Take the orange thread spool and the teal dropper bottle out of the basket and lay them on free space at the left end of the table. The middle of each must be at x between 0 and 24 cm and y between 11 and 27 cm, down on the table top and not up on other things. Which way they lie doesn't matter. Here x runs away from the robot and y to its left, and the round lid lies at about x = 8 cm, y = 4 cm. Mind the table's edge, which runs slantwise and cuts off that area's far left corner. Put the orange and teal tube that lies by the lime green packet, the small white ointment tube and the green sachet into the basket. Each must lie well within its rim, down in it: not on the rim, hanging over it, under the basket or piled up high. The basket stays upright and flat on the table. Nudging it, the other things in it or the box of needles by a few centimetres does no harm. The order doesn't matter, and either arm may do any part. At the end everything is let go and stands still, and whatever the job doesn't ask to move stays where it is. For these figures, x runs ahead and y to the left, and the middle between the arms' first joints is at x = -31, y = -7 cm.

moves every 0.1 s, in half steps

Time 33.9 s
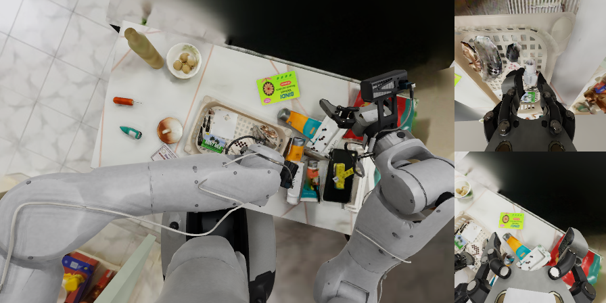C593 R569632284473559576595502532121e569625164 L515669238501600499461500408024e444574229

L500514498
L500512498
L500512498e498520492
L500508500500500500514e498520494
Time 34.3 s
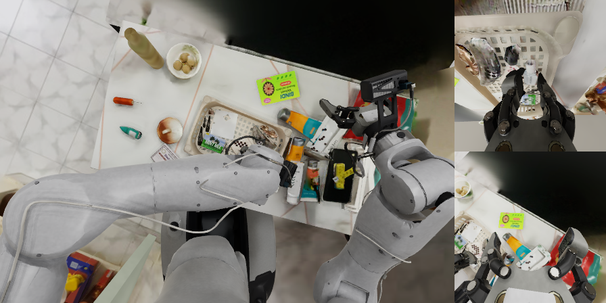C593 R569632284473559576595502532121e569625164 L515671238500600500460500408024e444576228

L500502498498500500514
L498500502500500500511
hold
hold
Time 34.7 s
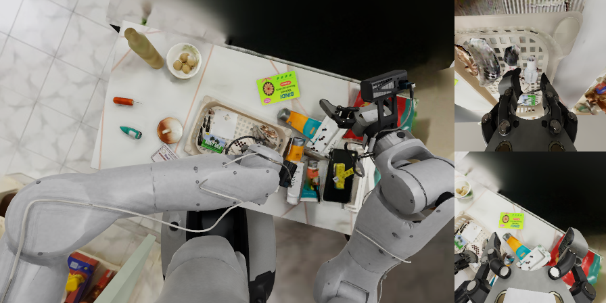C593 R569632284473559576595502532121e570625165 L515672238500600500460500408036e443576228

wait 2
R488510497492492494490 L500474498
R477520491481484489490 L500450498
R463530488471472482477 L490416507
R453538484465464478482e579466556 L477394511
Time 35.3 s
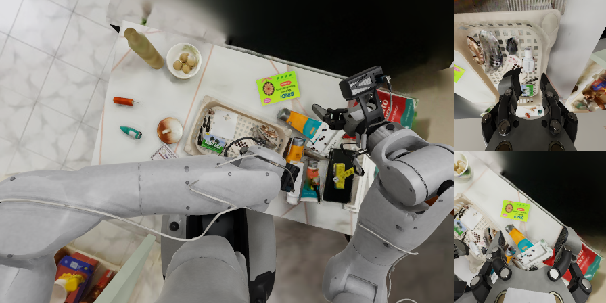C593 R562638281469573561589500545101e575622171 L513660237500600499461499408036e438571230

R449540487461460476471e586456570 L441410523502490494500
R457546482458458470480 L409438529501480486500
R457544486460458470471 L384464532499478486500
R461546486460458472480e594392609 L381474530499480488500e359470481
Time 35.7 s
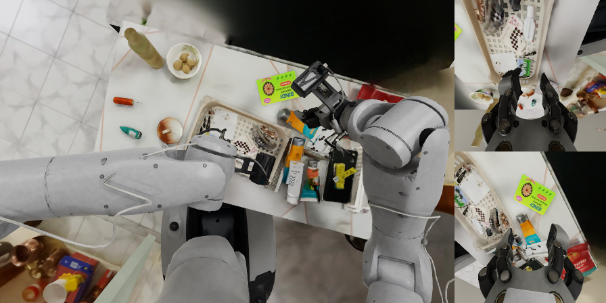C593 R549648276469592525571505570066e590611188 L495648242509600499473502404036e414564231

R483552485458460468482e568384617 L379478528501478488500e364474465
R497554490460462466491 L377478531501478488500
R502546498468468472495 L377480529499478488500
R500538500473472479500 L379478530499478486500
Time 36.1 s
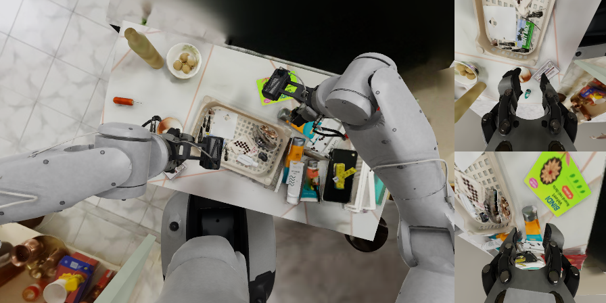C593 R547660272485599492552515584053e596593208 L470644248519598501488503401036e388560220

R500526502481480485500 L379480530499478486500e393498414
R502516504489488489500 L377480531501478488500e407500409
R500506502496494494500 L381482526499478486500
L379480528499478486500
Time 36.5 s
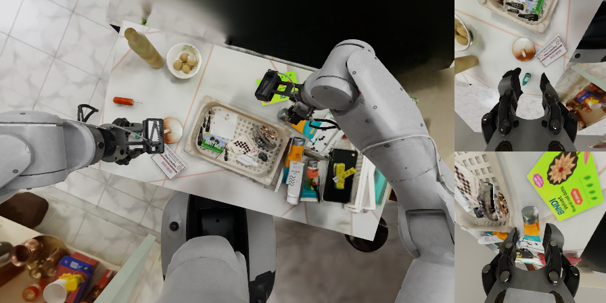C593 R547663272492598484546518587053e592587216 L445640254529596504503503400036e370558203

Re507472512 L376482533499476488500
Re507466514 L376482533499476488500
R508496506 L379482530499478488500
R504498504 L381482530499478490500
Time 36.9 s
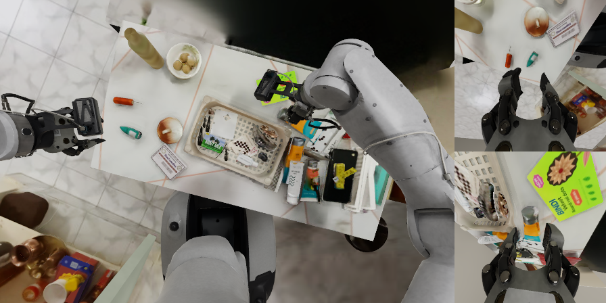C593 R547663272493598484546518587053e593583218 L421636260537593508518501402036e362555188

L399486525500480492500
Re505470512 L417488522500484492500e490504468
Re505464514 L443492515500490494500e495506480
R510496503 L460496510500490496500
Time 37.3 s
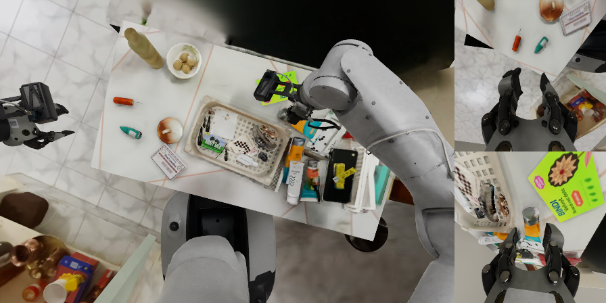C593 R546663272492598484546518587053e593580219 L407634264540591512527500404036e360555183

R504498502 L482498503
R502500500 L494500500
hold
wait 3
R500504500500498502500
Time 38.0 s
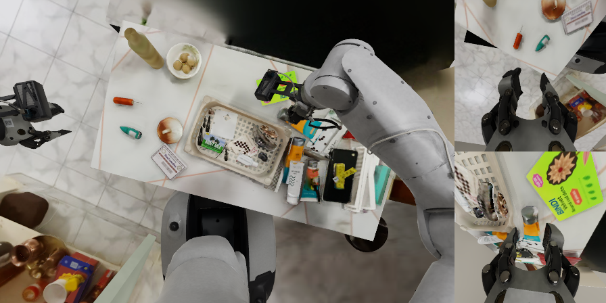C593 R547663272493598484546518587053e594579219 L405634264541590512529500404036e360555182

R498510500500494502500
R502512498498494500500
R500514496498494498500e495484512
R500516496500492498500e495480512
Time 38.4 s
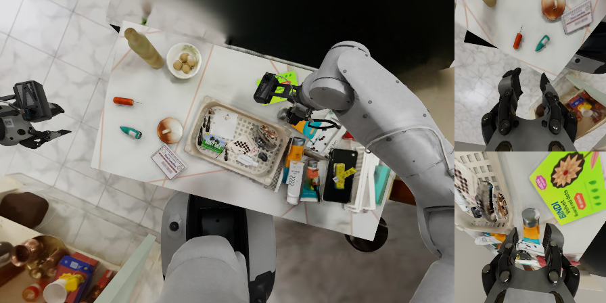C593 R546665272492598483542519589053e593578220 L405633264541590512529500404036e360555182

R504510502502492498500
R502510502500494500500
R500512500500494500500
R498514498500494498500
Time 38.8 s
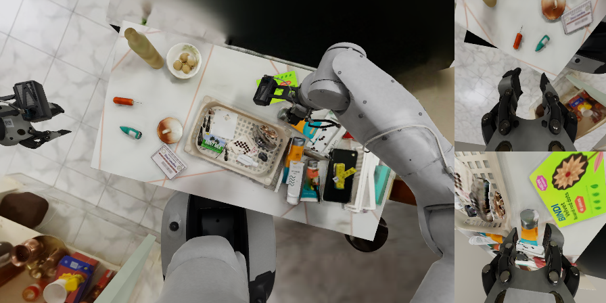C593 R547667272493598483538518591053e592577221 L405633264541590512529500404036e360555182

R498516496e494490508
R498516496e494486508
R502510500
R500510500
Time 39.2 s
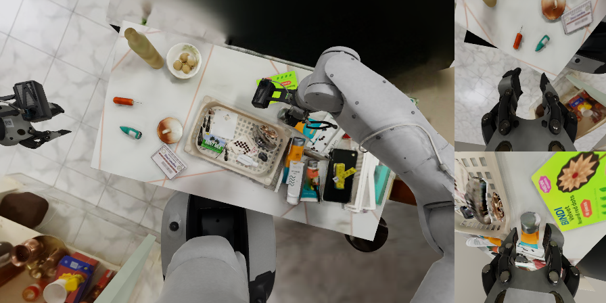C593 R546670271494598483537518591052e591576222 L405633264541590512529500404036e360555182

R498512500
R500514498
R500510496
R500506498
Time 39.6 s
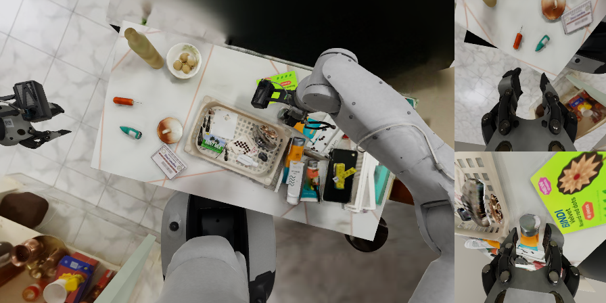C593 R546672271494598483537518591052e591577223 L405633264541590512529500404036e360555182

R500504498500498500460
R500504498500498500460e498490506
R500504498500500500461e498490506
R502504498500500500463
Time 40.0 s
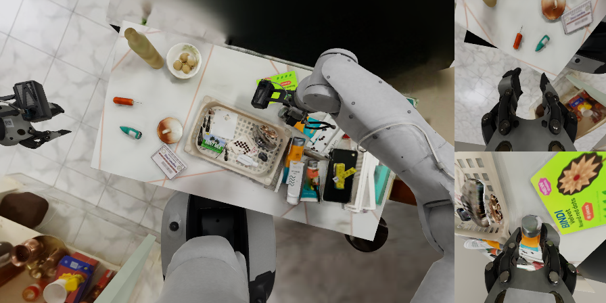C593 R546672271494598483537518591038e590575223 L405633264541590512529500404036e360555182

R500504498500500500463
R500502498500500500463
R500500500
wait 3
R482494509
R463486520
R461460522
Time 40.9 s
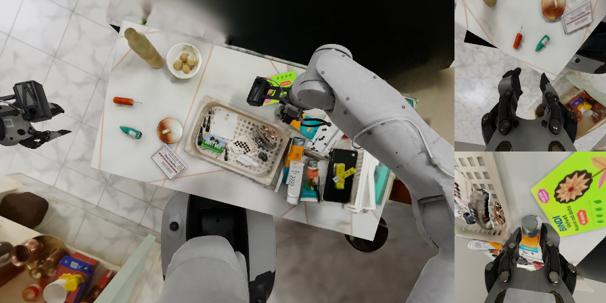C593 R542670273494598482537519591038e588575225 L405633264541590512529500404036e360555182

R469436520
R481440515
R487452511
R496474506
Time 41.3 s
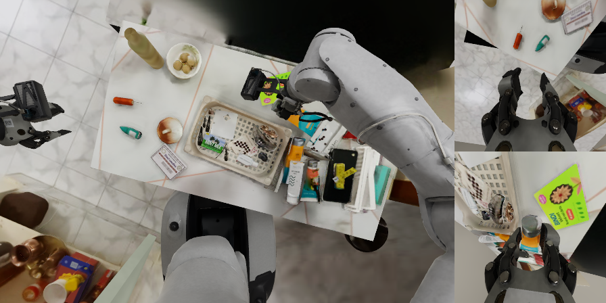C593 R539660275494598483536518591038e588571226 L405633264541590512529500404036e360555182

R500490504e500484504
Re500488504
hold
hold
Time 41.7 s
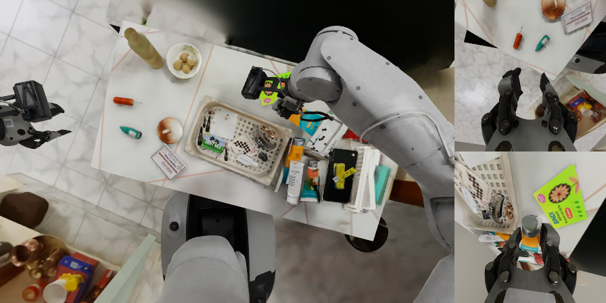C593 R539659275494598483537518591038e588569227 L405633264541590512529500404036e360555182

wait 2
R474488495
R451476491500502500490
R411474481500502502490
R386478474500502500490
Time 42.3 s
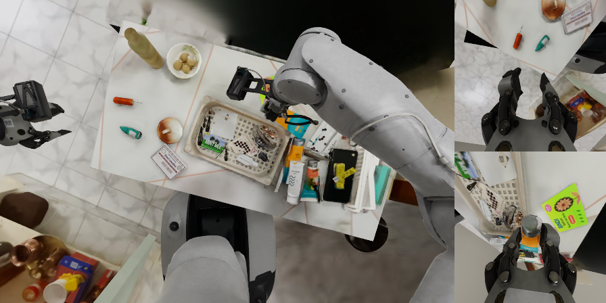C593 R527656273494598483540518590038e583569229 L405633264541590512529500404036e360555182

R368488467500500500490
R364496469500502502490e424496534
R366500465e416498531
R374500471502500498490
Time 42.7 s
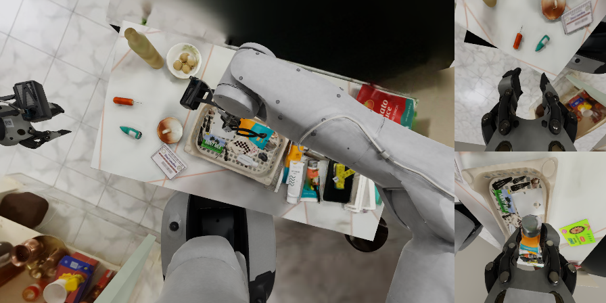C593 R501655267493598484543518589038e569569235 L405633264541590512529500404036e360555182

R403522477500502500490
R433546480
R471550490
R492542492500502498490
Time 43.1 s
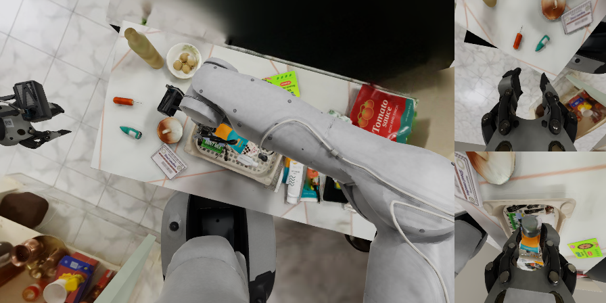C593 R489662264492598484543518588038e559573237 L405633264541590512529500404036e360555182

R500524498e492500500
R500508498e494492502
hold
hold
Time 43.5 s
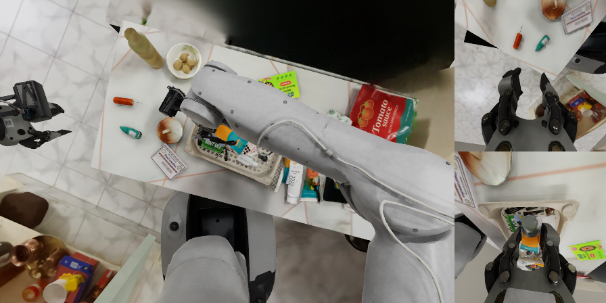C593 R489664263493598484544518588038e558573237 L405633264541590512529500404036e360555182

hold
hold
R500506500
R500512500
R500514498
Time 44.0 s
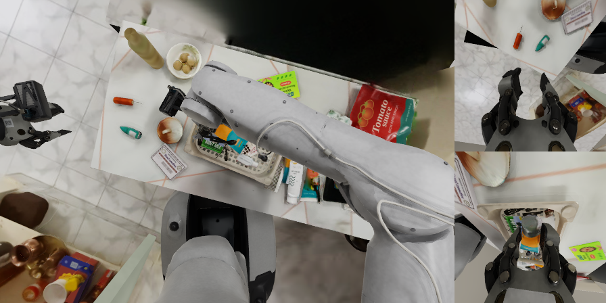C593 R489665264493598484544518588038e557573237 L405633264541590512529500404036e360555182

R500514498
R500514498
R502514498
R502514498
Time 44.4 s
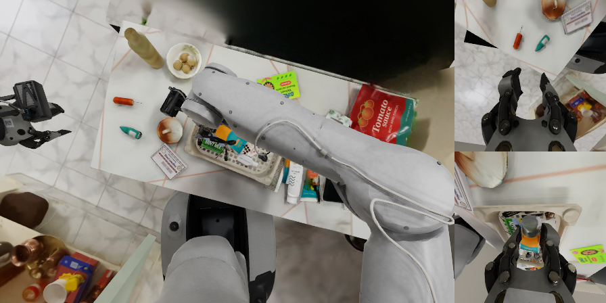C593 R489667264493598484544518588038e557574237 L405633264541590512529500404036e360555182

R502516498e492496502
R500514498e492494502
R502510502
R500510502
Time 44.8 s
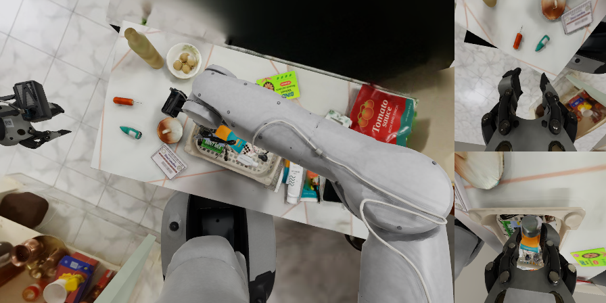C593 R489670264493598484544518588038e555574237 L405633264541590512529500404036e360555182

R500508500500500500514
R500504498498500500512
R500502498500498500510
hold
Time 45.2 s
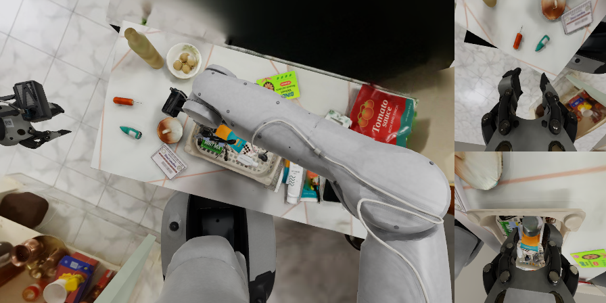C593 R489670264493598484544518588048e555574237 L405633264541590512529500404036e360555182

hold
hold
hold
R506476496
R512450493
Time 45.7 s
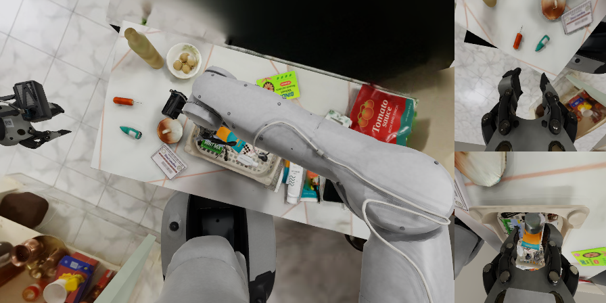C593 R490667262493598484543518588048e558572237 L405633264541590512529500404036e360555182

R526414503502502502500
R543394510502502504500
R572408528515506515500
R592432543527512525500
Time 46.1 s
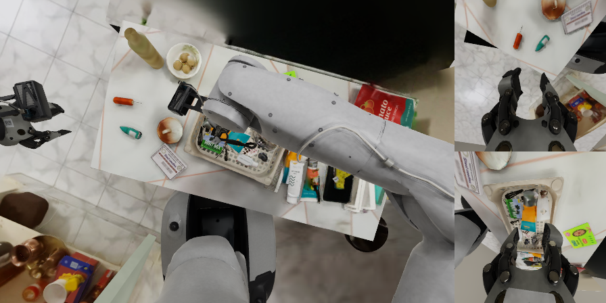C593 R500650265485599491544515589048e574563234 L405633264541590512529500404036e360555182

R615452546527514525500
R617456548527512525500
R615460548525514525500
R613462546525514525500e603510402
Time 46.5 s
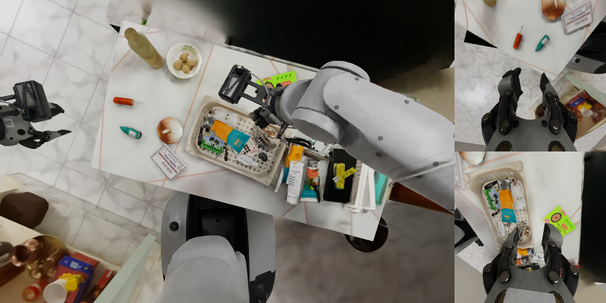C593 R519643274469595509548507587048e598560221 L405633264541590512529500404036e360555182

R598468541521512519500e577514412
R584476530517512517500
R557482521513508513500
R543490514506506508500
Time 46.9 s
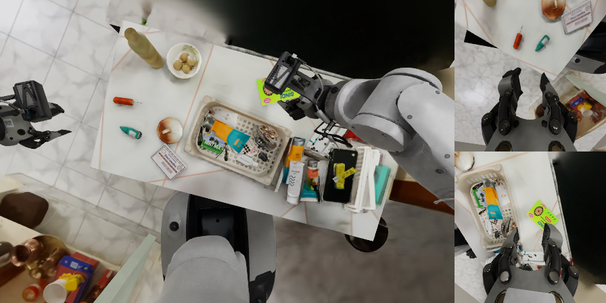C593 R535637281458587525553501585048e610562206 L405633264541590512529500404036e360555182

R518494507
R508498504
hold
hold
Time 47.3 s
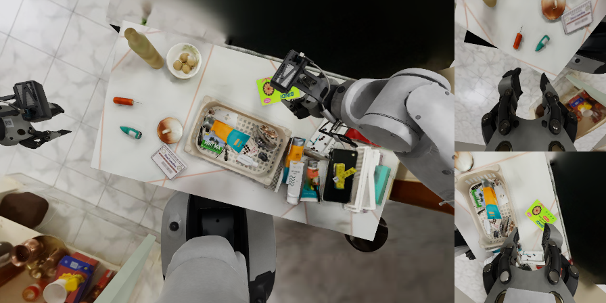C593 R537636282458587526554501584048e611562205 L405633264541590512529500404036e360555182

hold
hold
hold
hold
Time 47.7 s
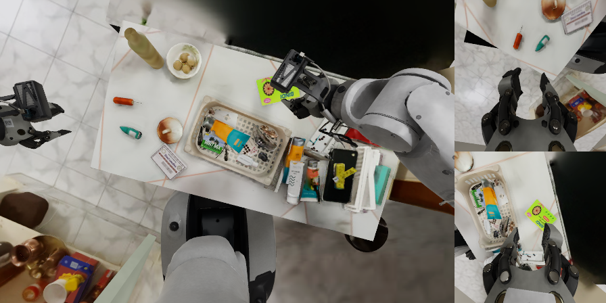C593 R537636282458587526554501584048e611562205 L405633264541590512529500404036e360555182

hold
hold
hold
hold
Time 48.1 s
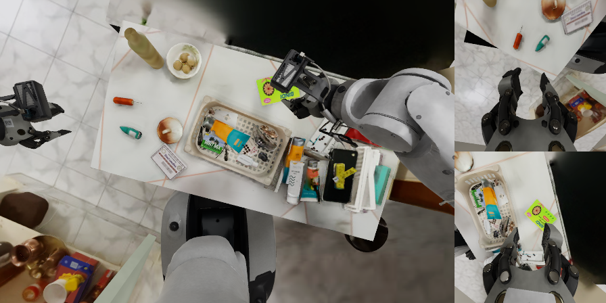C593 R537636282458587526554501584048e611562205 L405633264541590512529500404036e360555182

hold
hold
hold
hold
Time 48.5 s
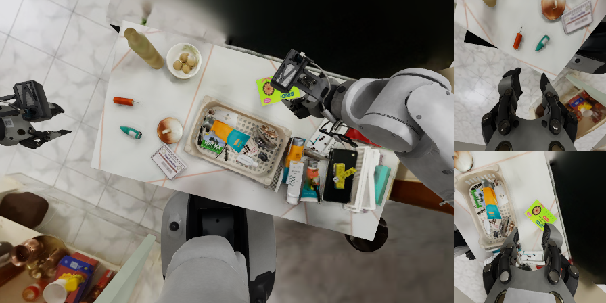C593 R537636282458587526554501584048e611562205 L405633264541590512529500404036e360555182

done
